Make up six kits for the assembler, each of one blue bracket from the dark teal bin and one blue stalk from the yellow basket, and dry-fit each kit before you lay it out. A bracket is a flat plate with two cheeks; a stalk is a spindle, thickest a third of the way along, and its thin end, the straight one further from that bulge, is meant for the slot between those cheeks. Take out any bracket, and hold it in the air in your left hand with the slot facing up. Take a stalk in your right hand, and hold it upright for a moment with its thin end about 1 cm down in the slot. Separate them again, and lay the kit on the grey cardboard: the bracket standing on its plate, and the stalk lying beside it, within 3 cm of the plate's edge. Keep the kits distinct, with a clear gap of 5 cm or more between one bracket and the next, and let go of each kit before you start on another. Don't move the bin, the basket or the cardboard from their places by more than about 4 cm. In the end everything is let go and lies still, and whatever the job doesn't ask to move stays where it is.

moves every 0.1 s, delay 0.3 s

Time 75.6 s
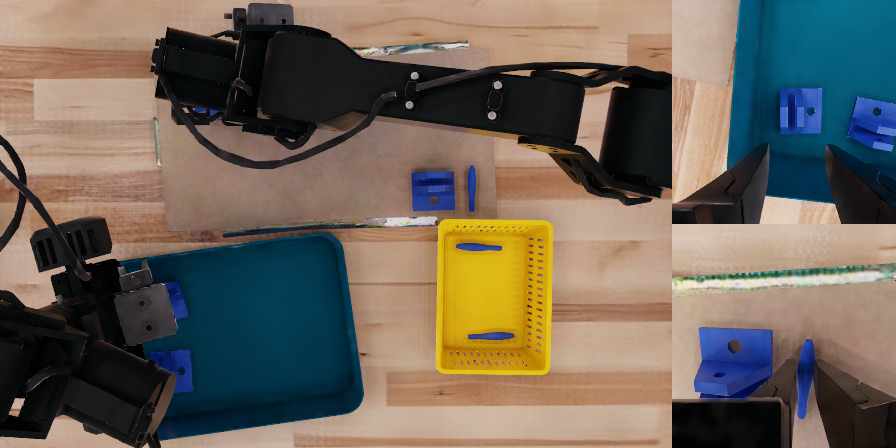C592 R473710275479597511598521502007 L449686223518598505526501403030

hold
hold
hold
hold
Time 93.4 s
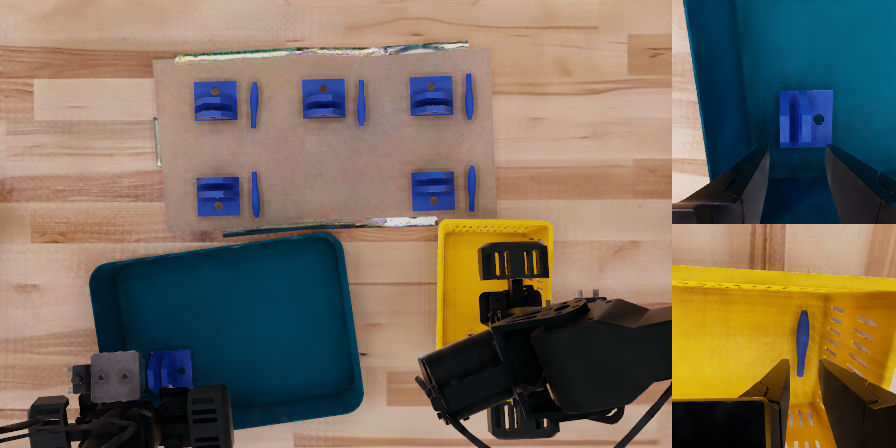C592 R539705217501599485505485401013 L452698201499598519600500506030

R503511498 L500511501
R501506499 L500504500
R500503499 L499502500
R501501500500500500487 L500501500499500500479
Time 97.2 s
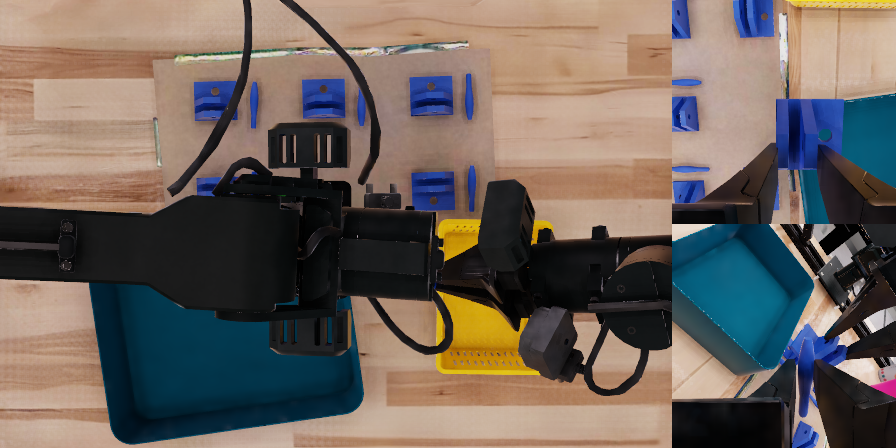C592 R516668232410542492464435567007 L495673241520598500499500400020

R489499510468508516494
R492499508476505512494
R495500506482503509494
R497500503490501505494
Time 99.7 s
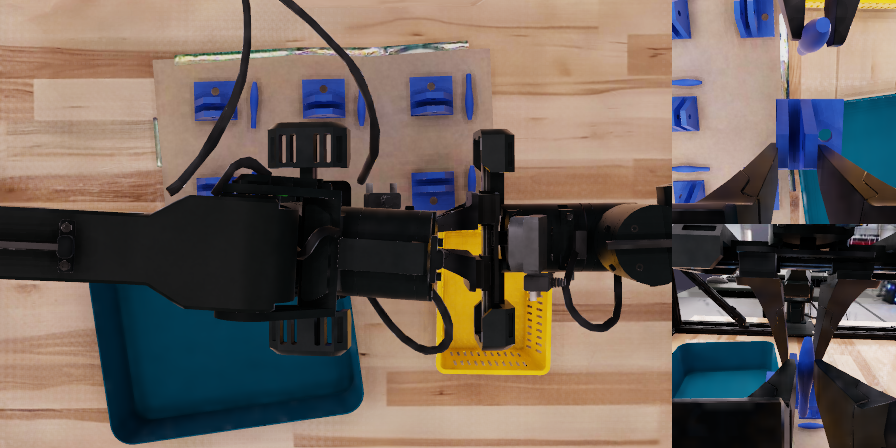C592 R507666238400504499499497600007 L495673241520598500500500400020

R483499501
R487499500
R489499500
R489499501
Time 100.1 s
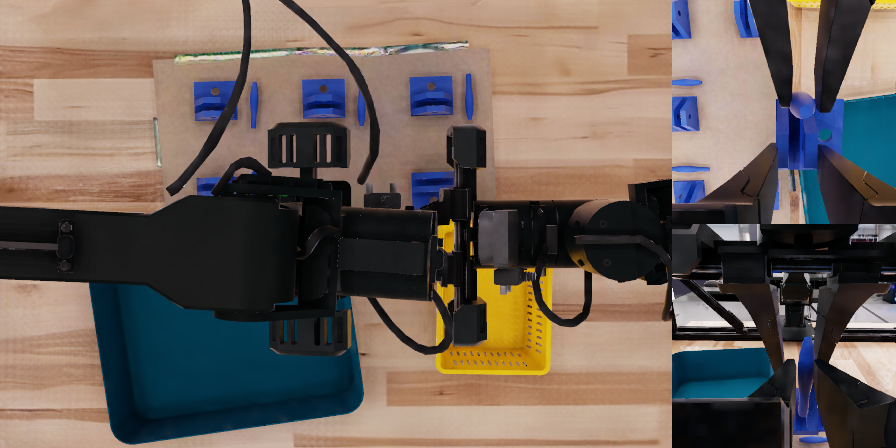C592 R501666239400503500500500600007 L495673241520598500500500400020

R493499501
R495500500
R498499500
hold
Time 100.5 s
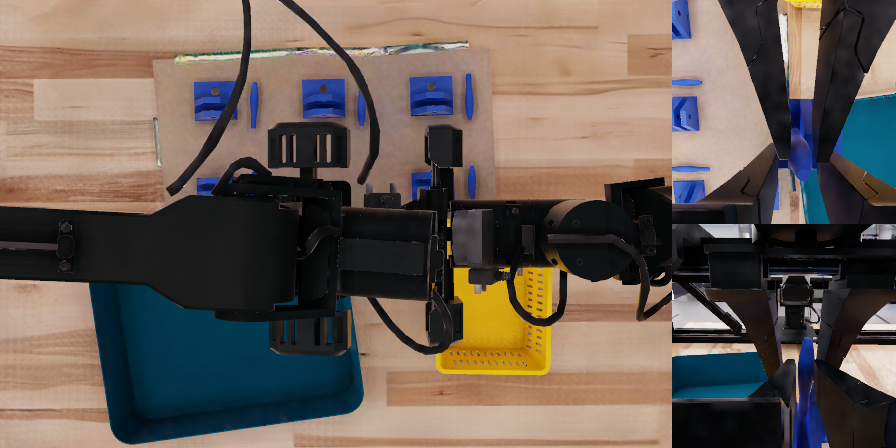C592 R496666239400503500500500600007 L495673241520598500500500400020

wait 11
R509499499
R518497499
R534495500 L500501502
R546494501 L500503503
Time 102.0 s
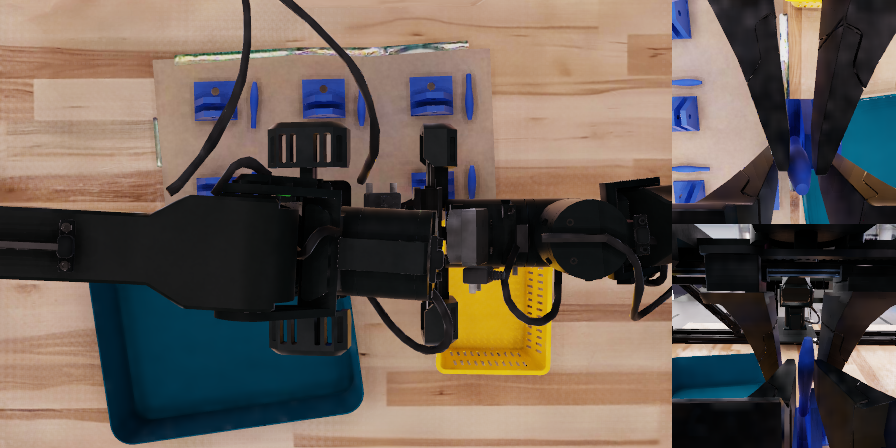C592 R496665239400503500500500600007 L495673241520598500500500400020

R551501502500500492494 L498520515500499501490
R550509505499500485494 L497536526
R532518507499500476494 L497549527500498501490
R516520509499500471494 L497553522
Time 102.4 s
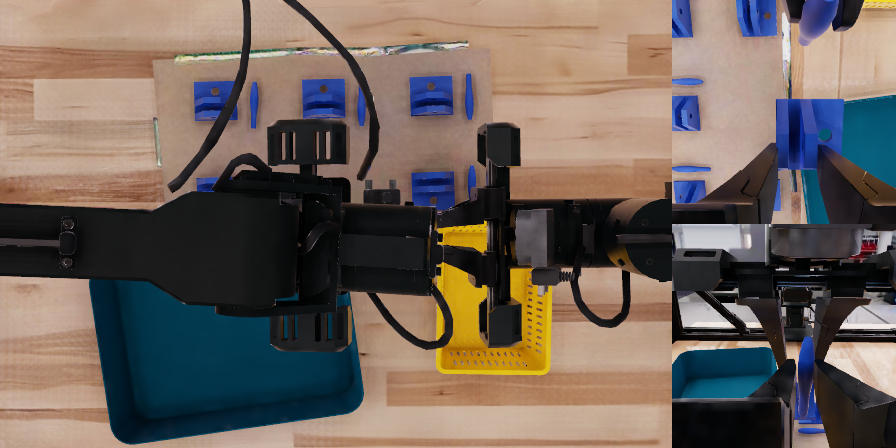C592 R510662239400503499499500600007 L495674243520598501500501400020

R506519511499500469494 L499553511
R503521511499500468494 L500552503
R501519511500500468494 L501535500
R502519510500500468494 L500519500
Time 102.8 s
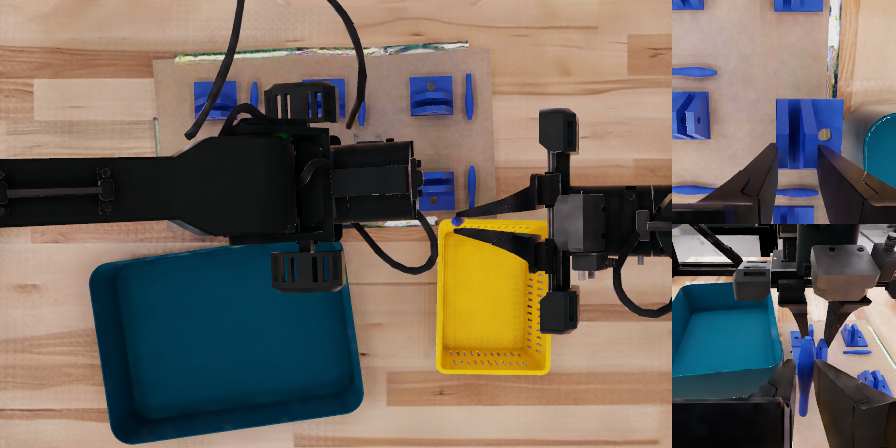C592 R522670243407537499499500600007 L494693252519598501503500400020

R502516508500500475494 L501506500
R502512506499501481494 L500503500
R501507503500501490494 L500501500500500500514
R500502501500500497494 L500500500500500500510
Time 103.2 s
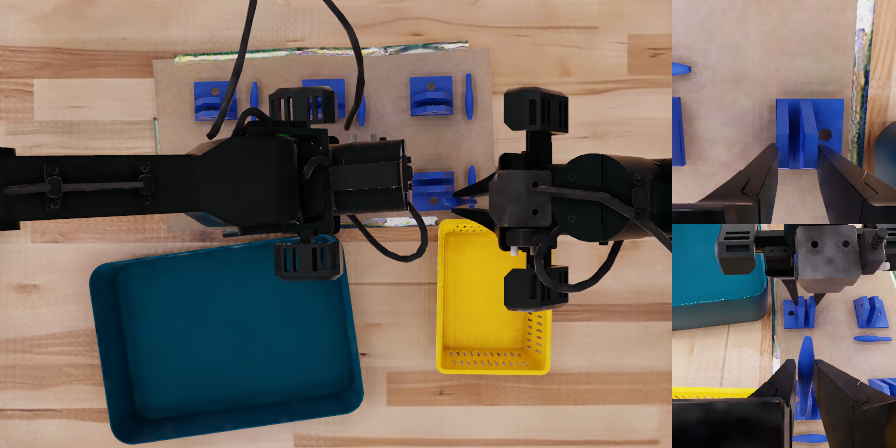C592 R524678247432573500500500600007 L493705253519598501503500400020

L500500500500500500507
L500500500
hold
hold
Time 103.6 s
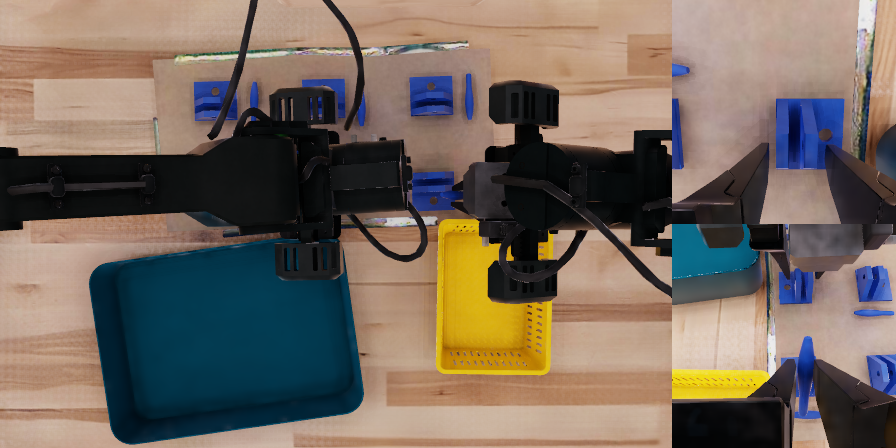C592 R524681248441581500501501600007 L494706253519598501503500400030

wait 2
L500491500
L499482500
R497505501496506497494 L490465500
R494509501492511494494 L481455499
R488515502486522491494 L460454498500499500500
R484521503483530487494 L443457497
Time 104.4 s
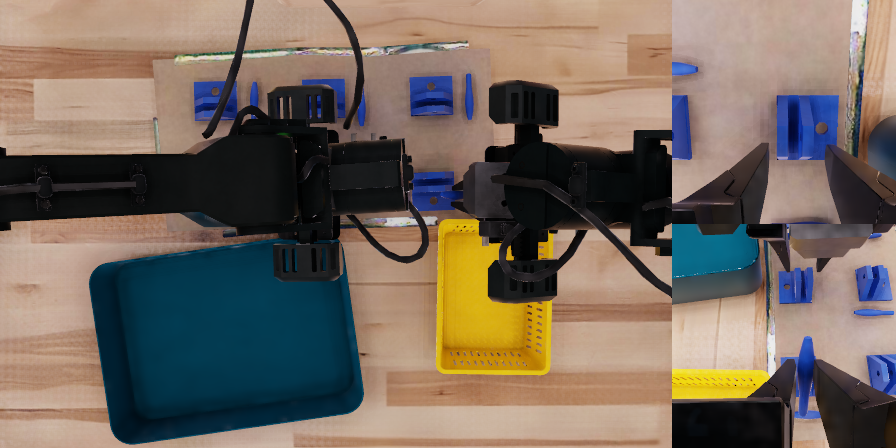C592 R524681248442581500501501600007 L493701252519598501503500400030

R482525502482536485494 L434476497500499500500
R482526503483537484494 L434491497500499500500
R481526503485539485494 L434501497
R481525503487540485494 L435500497500499500500
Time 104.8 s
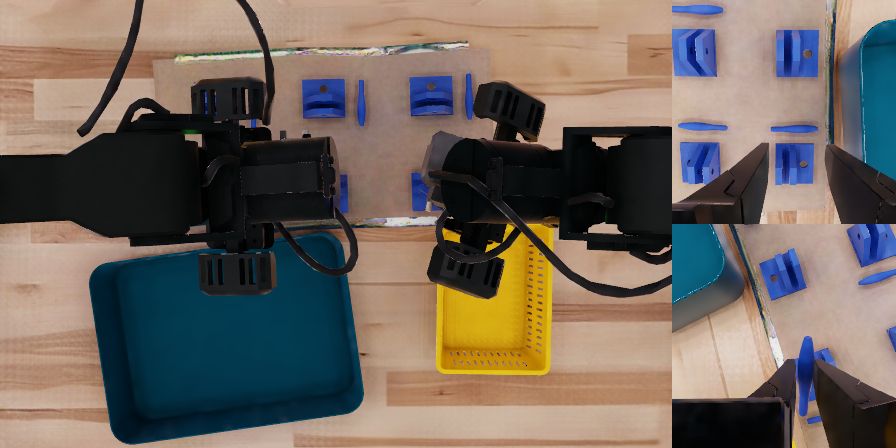C592 R518688248455589501534517592007 L476683251519598501503500400030

R481526503489541484494 L452501498
R480525504491541484494 L469501499
R482523503495538486494 L486500499
R484521503497534487494 L495500499
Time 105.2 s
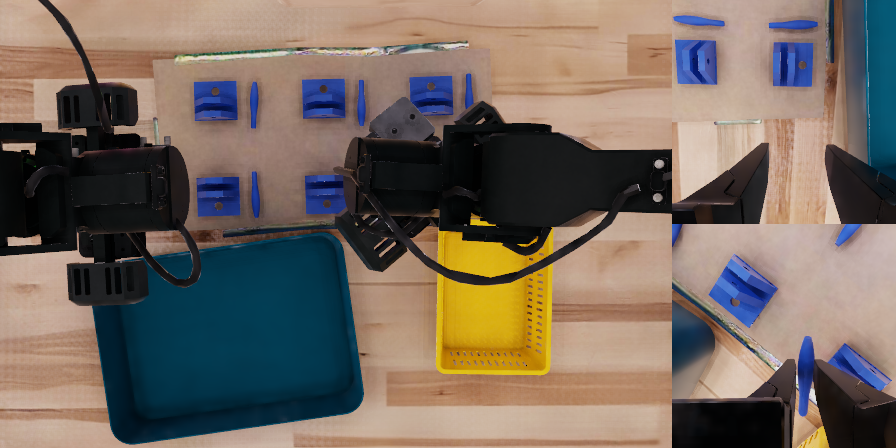C592 R510699250477597501580518557007 L451682250519598501504500400030

R489516502499522492494
R494512501499513496494
R497507500500505499494
R498504500
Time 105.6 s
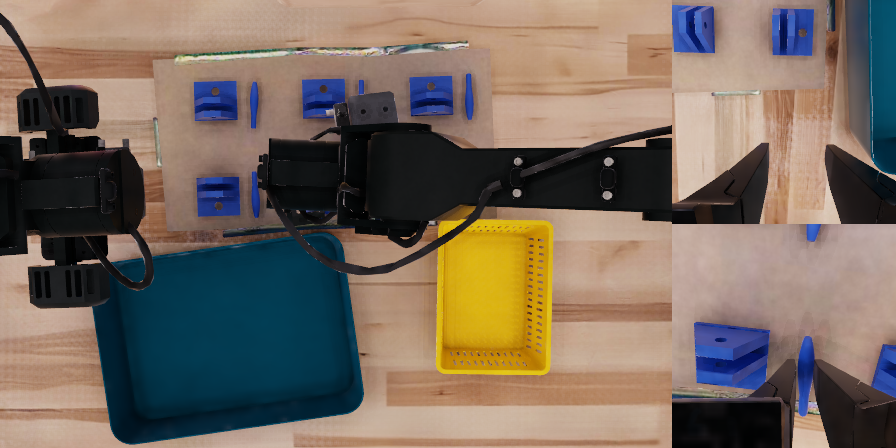C592 R504709252497600502599503510007 L445682249520598501505500400030

R499502500500500500514
R499500500500500500506
hold
hold
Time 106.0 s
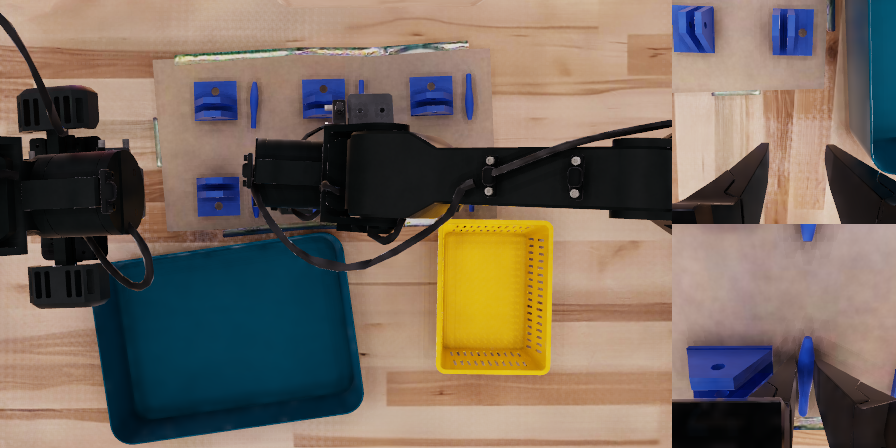C592 R503712252500600502600500502008 L445682249520598501505500400030

hold
hold
hold
hold
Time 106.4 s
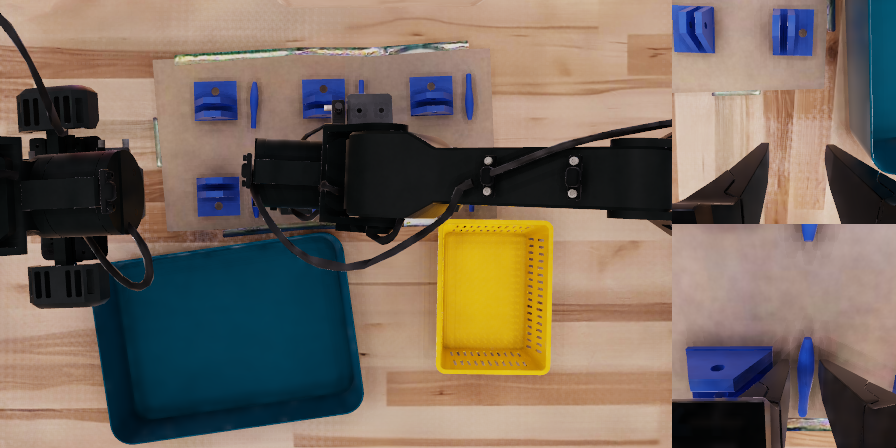C592 R503712252500600502600500502013 L445682249520598501505500400030

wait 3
R500491500 L501500500500500500540
R500482500 L500499500500499500540
R503464500500497501500 L500499500500500500538
R507452500500494501500 L500500500500500500518
R519447499501482502500 L500500500500500500507
R531447499501471503500
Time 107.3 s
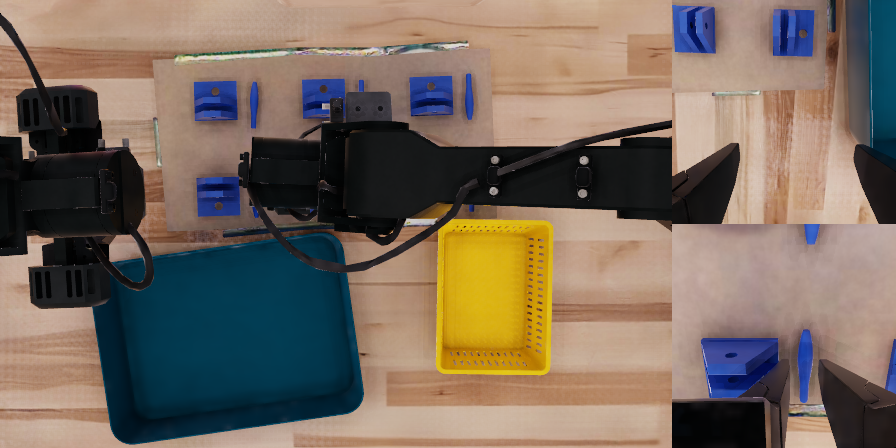C592 R502707252499600502600501503013 L445682249520598501505500400067

R540466499502461504540
R544482498502457504540
R545495498503457504540
R545499498504457505535
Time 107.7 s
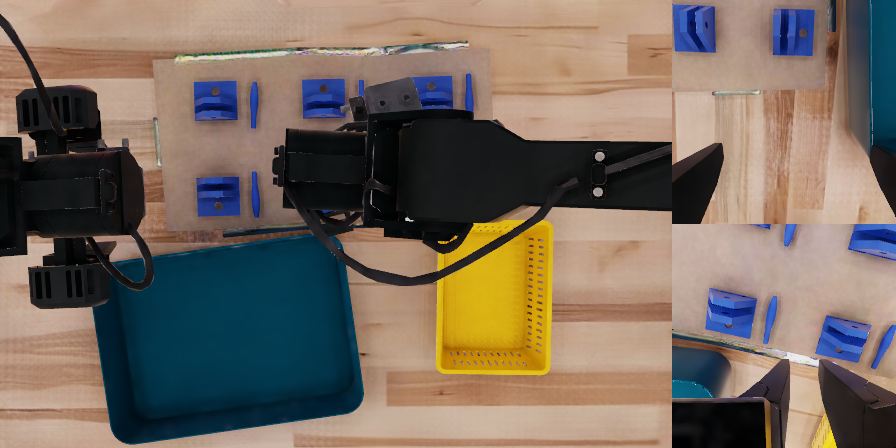C592 R512687252496600502595503532019 L445682249520598501505500400079

R545501498505456505523
R545501499506456504510
R541501499506461504500
R537501499506465504500
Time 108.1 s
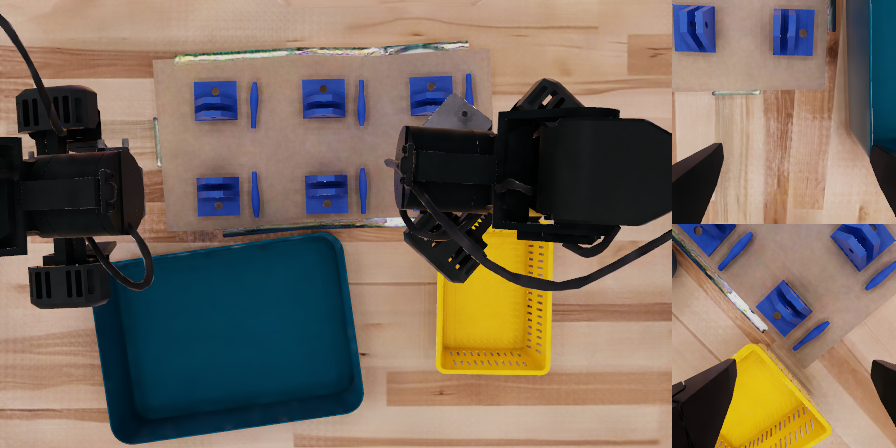C592 R531684250489599501560506580074 L445682249520598501505500400079

R524501499504476503500
R513500500502487501500
R505500500501496500500
hold
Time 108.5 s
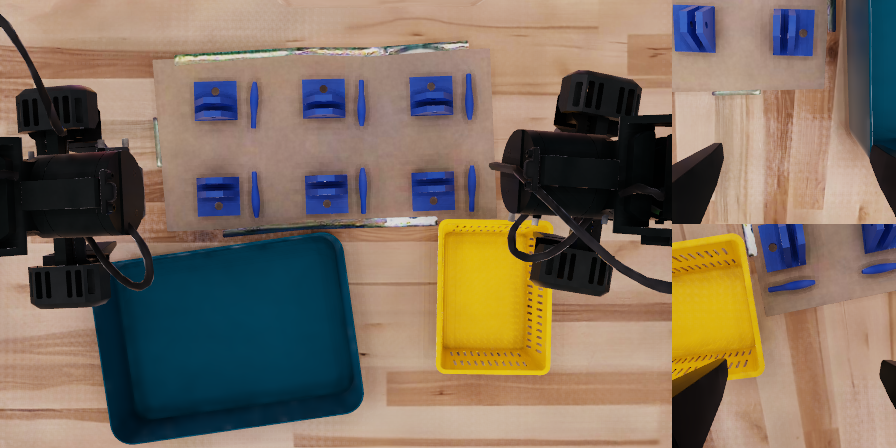C592 R547684250483598501511501599079 L445681249520598501505500400079

hold
hold
hold
hold
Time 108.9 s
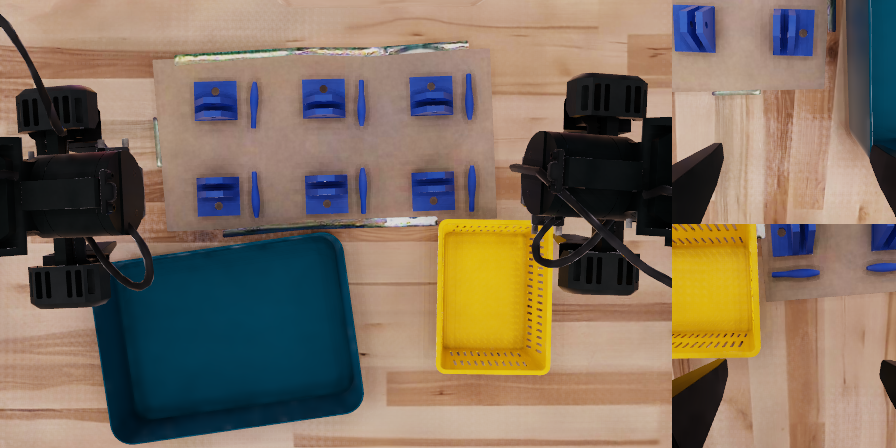C592 R550684250482598501503500600079 L445681249520598501505500400079

hold
hold
hold
hold
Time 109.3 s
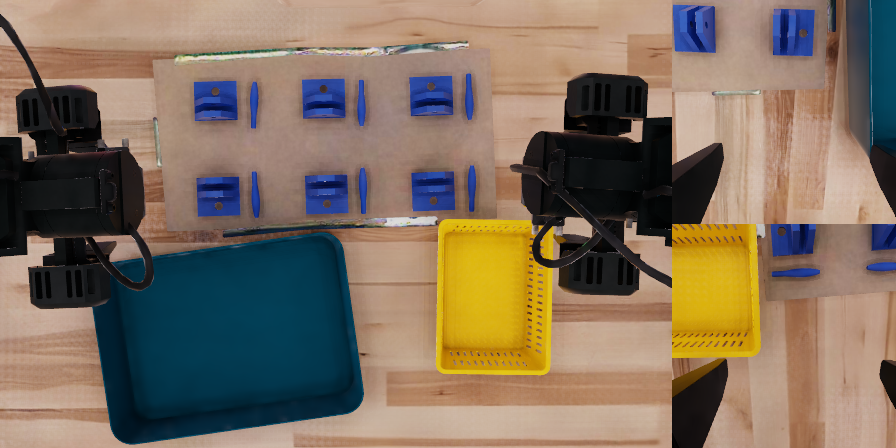C592 R550684250482598501503500600079 L445681249520598501505500400079

hold
hold
hold
hold
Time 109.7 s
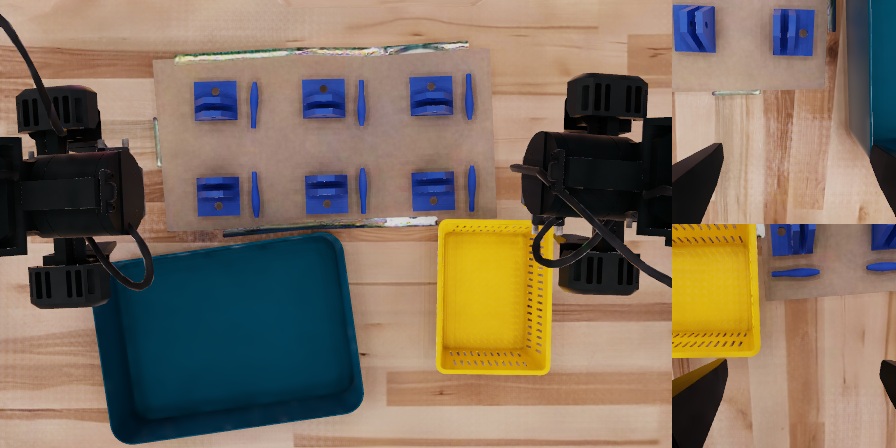C592 R550684250482598501503500600079 L445681249520598501505500400079

hold
hold
hold
hold
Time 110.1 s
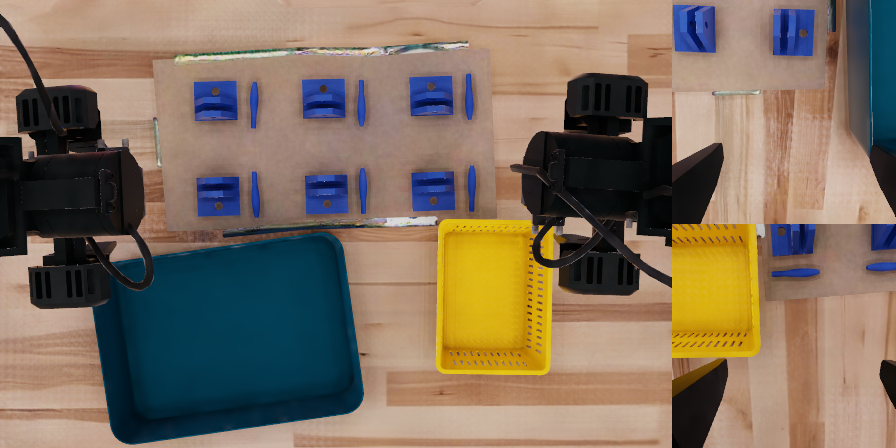C592 R550684250482598501503500600079 L445681249520598501505500400079

done
